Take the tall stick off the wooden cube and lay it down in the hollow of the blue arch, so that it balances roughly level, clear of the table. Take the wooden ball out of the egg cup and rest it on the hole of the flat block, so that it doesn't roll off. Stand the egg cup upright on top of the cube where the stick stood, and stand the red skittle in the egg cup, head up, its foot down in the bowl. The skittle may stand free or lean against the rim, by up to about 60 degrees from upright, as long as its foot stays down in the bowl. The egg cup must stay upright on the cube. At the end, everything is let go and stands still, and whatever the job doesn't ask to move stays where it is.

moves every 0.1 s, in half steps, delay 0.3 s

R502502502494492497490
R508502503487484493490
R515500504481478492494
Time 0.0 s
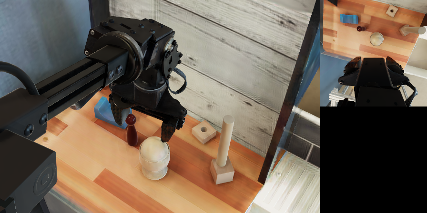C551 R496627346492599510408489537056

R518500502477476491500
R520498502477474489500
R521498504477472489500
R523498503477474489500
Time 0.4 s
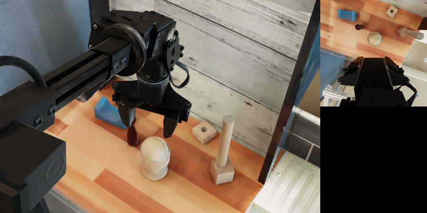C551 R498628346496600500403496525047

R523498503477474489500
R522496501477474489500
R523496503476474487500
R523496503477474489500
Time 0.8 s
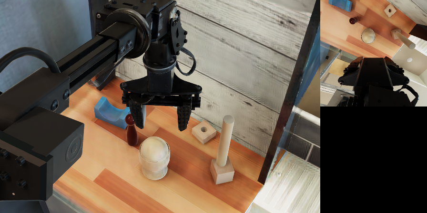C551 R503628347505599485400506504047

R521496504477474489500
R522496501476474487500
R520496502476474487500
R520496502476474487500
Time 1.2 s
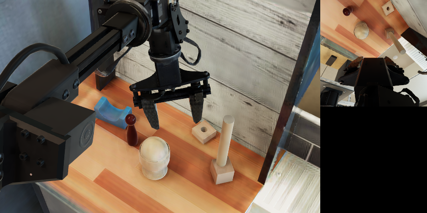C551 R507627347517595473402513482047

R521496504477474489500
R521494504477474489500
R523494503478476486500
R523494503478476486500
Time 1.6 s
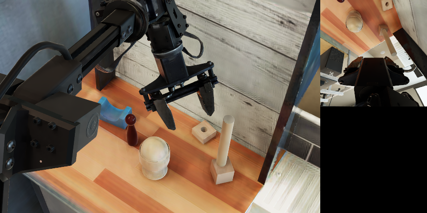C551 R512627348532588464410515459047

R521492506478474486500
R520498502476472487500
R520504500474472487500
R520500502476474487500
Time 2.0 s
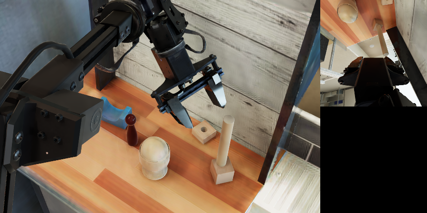C551 R517626349546579459422515439047

R521500504479474488500
R521498506479472488500
R523496505478472486500
R519500504481474488500
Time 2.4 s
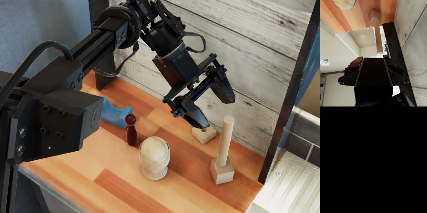C551 R521626349560568458437508423047

R515502504483478490500
R510502503489488493500
R506504503493492495500
R506506503493490493500
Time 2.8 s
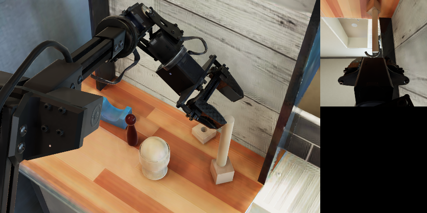C551 R525626350572557462453501412047

R506498499499496494500
R506490497504502496500
R506488497
R504492500
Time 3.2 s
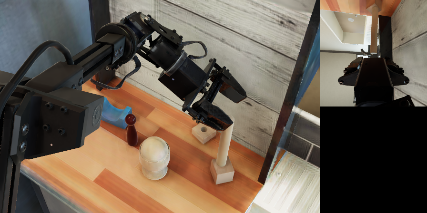C551 R527627350575554463458498409047

R504494500
R504494500
R504494500
R504494498
R502494500
R500496500
R502496500
R502496500
hold
hold
R502496500
R502496500
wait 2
R502518500
R502536500
R502530500500500498500
R502532498
R500532498
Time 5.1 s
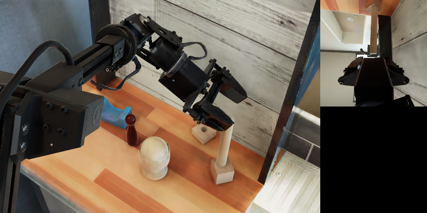C551 R527628351576554464458500409047

R500532498
R500520500
R502516500
R502516500
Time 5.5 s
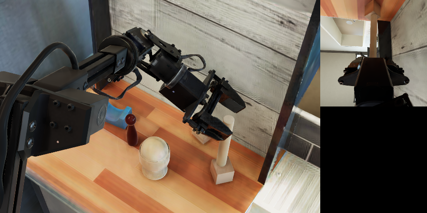C551 R527634350576553464457499410047

R500518500
R500516498
R500504500500500500460
R500492502502500500460
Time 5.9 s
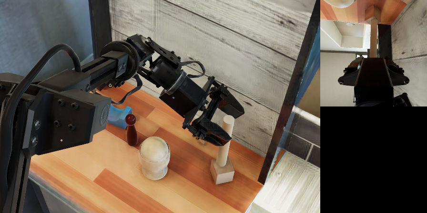C551 R527637350576553464457499410047

R500494502502500500467
R500496502502502500485
R502502498500502500486
R500500498500500500486
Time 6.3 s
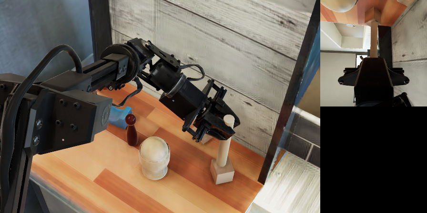C551 R527637350576553464457499410015

hold
R496480502510506501490
R493460505521512504490
R479466512529516505490
R466480520535518506490
R460498519533520508490
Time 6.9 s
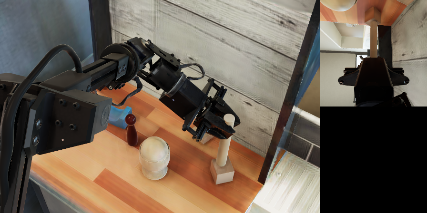C551 R527635351576555465456502410015

R458506521535518508490
R455512515533518508490
R457516509529518509490
R457514511529520511490
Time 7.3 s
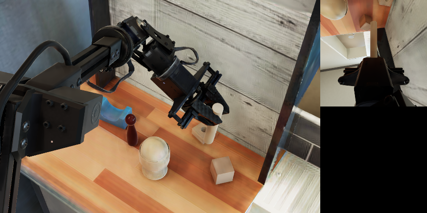C551 R520634354568566469443521421015

R455514515531520510490
R460510517533518508490
R458508517533518508490
R456510517533520508490
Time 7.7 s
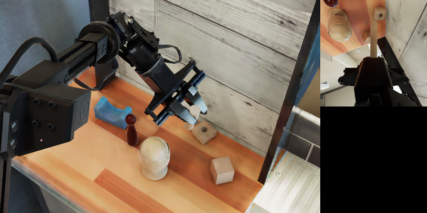C551 R513636357560576475431535437015

R458510517533520508490
R456510517533518508490
R458508517533518508490
R457510515533518510490
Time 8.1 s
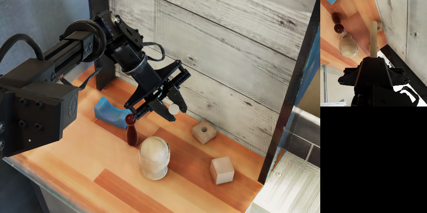C551 R506639360554583486421544457015

R458508517533518510490
R460508517533518506490
R462508516531516505490
R460506517531516505490
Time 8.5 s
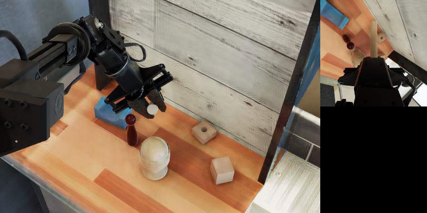C551 R498641364549587500415548480015

R458508517533518508490
R458508517533516506490
R460508517533516506490
R459512515531516507490
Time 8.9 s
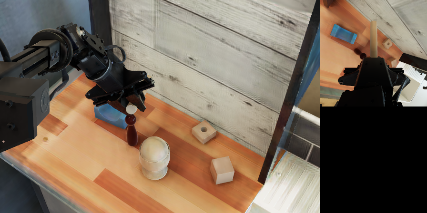C551 R490643367545588513411545505015

R459518513527514507490
R473510507517508504490
R478512504512506503490
R480516504515508504490
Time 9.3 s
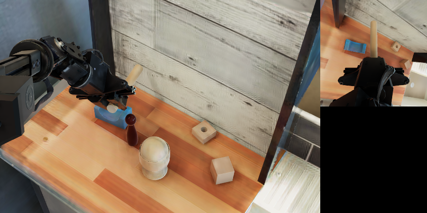C551 R484645371545585527412538528015

R478518504513508505490
R484512502506504501490
R488514501504502502490
R490516501506502501490
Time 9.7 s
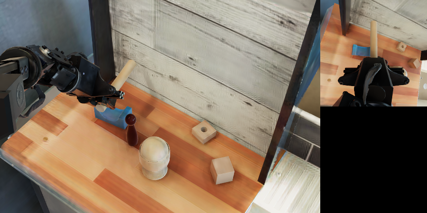C551 R480647372545583534413532537015

R490514503506502501490
R496504502504502502490
R500494504504502502490
R502492504
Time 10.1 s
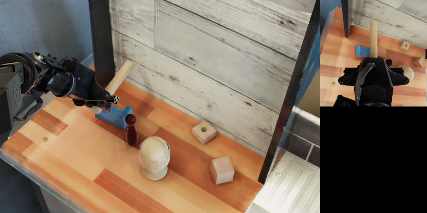C551 R479649373545582536414530541015

R502496502
hold
hold
R494522499498500500490
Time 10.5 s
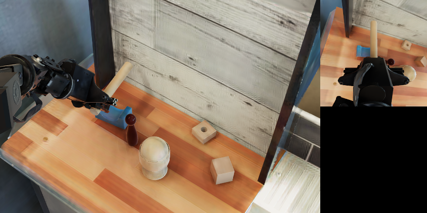C551 R478649373545582536414529541015

R487544495496498500490
R490550501500498500490
R491548507
R493536507500498500490
R498530502
R500522502
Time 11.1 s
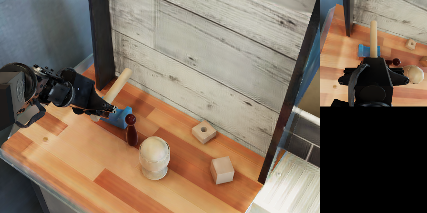C551 R478656373545581537414529541015

R502520502
R502518502500502500490
R502512502
R502512502
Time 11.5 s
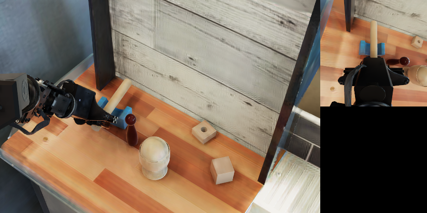C551 R478661373545581537413529541015

R500514500
R500506500502502500514
R502498498500502502514
R502496500500500500512
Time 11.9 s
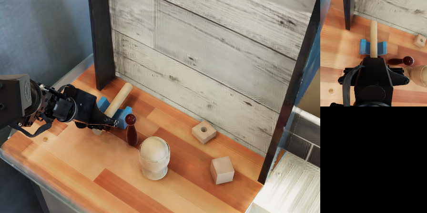C551 R478663373545581537414529541015

hold
hold
hold
hold
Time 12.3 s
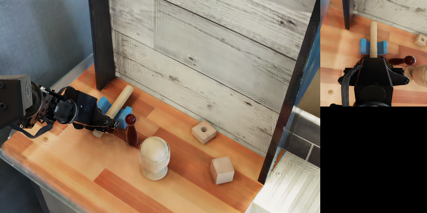C551 R478664373545581537414529542027

hold
R491472505
R485446512500498502500
R495414507499500506500
R510396501495502509500
R530418478488500516518
R542448461482498522518
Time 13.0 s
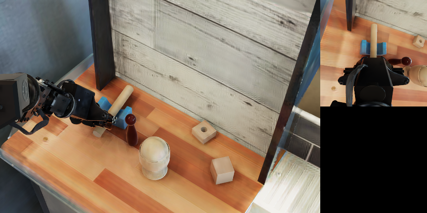C551 R476657373543583535412528539027

R548470460484502516511
R554474462484502516500
R554468462482496520500
R551468470488498517500
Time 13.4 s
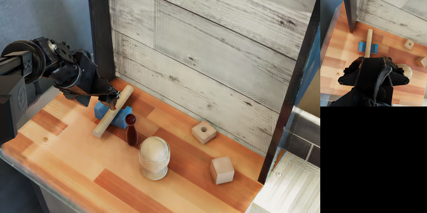C551 R481644369532590529408521533045

R554474466486500518500
R554476460482496522500
R544482467486500518500
R537502476488502516500
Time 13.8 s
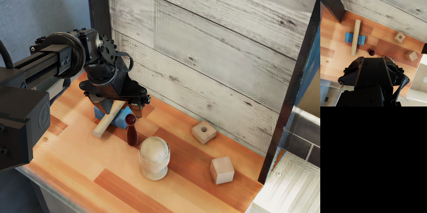C551 R489640362518597517404513525045

R524522479486498516500
R520524480485498514500
R518528480485500514500
R511516489491502509500
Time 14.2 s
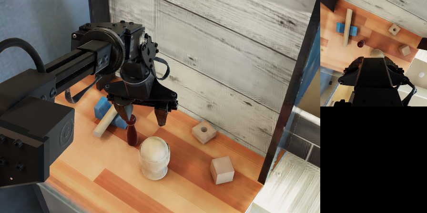C551 R496638357507599510402505521045

R504516496496502504500
R502518498496500504500
R500518500
R502518500
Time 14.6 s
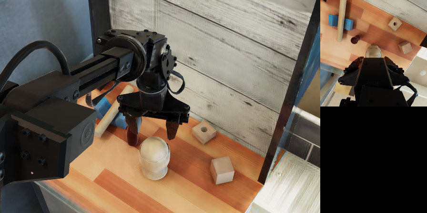C551 R499643354502600503402502520045

R500516500498500504500
R498506500
R496500500
hold
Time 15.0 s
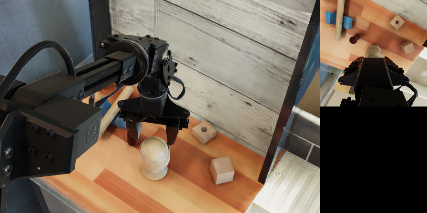C551 R498646354501600500402500519045

hold
hold
hold
hold
hold
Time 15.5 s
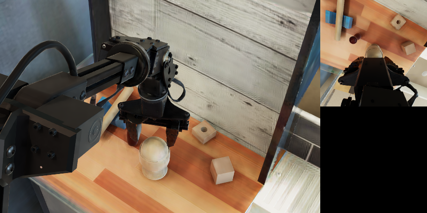C551 R498646354500600500402500519045

hold
R503516492498500500500
R504528485496502502500
R502526484494502503500
R503524490
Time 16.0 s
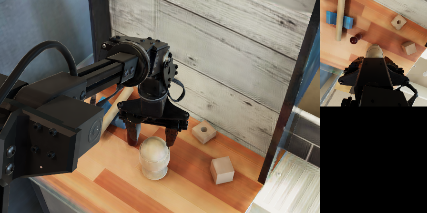C551 R498646355500600502402500519045

R500524496498498500500
R498524496
R498516496
R498512496
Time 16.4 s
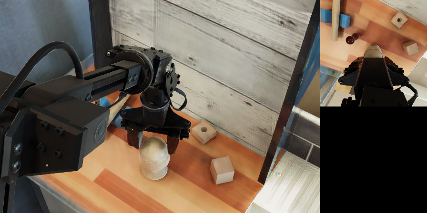C551 R499650353499600500402499520045

R496514498
R500506500
R502496502502498498500
R500496500500498498494
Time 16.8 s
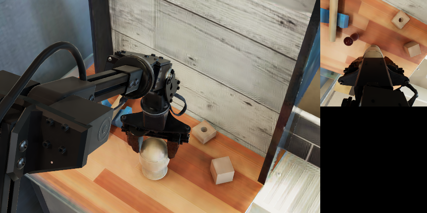C551 R499653353499600500402499520045

R500500500500498500494
R502500498500500500488
R500500500500500500488
R500500500500498500488
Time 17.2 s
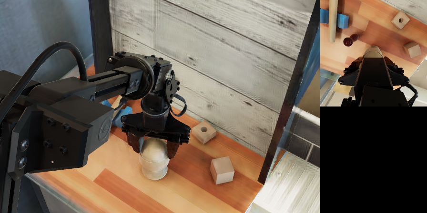C551 R499653353500600501402499520041

R500500500500498500494
R500500500500500500494
R498500500498500500494
R500500500500500500504
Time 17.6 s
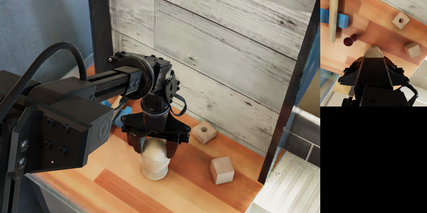C551 R499653353500600501402499519041

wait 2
R500470504502502498500
R503440510506504497500
R522434514511512493500
R543432523517520488500
R554476530519524488500
R556516534519526490500
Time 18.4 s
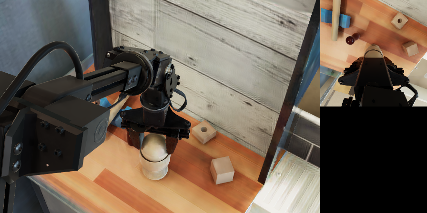C551 R500646355501600505402500522041

R539522522511516493500
R537526520509516493500
R548520535519524490500
R537512526513516492500
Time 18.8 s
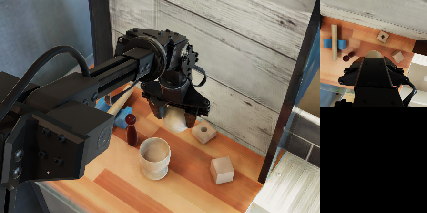C551 R508644361508598517408501538041

R530522513507512493500
R532524516511514491500
R528526519509512493500
R515528504504508498500
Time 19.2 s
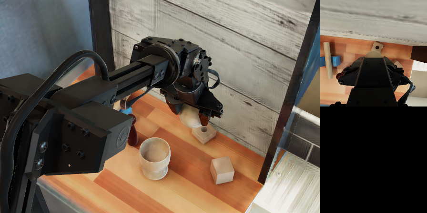C551 R514647367515595526413500550041

R506526499
R502522496
R501520494
R497518494498500498500
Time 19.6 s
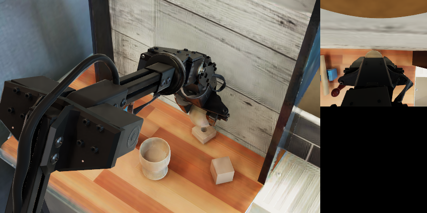C551 R518651371519593531417499556041

R500512496
R500500500500500498500
R502488504
R504490504
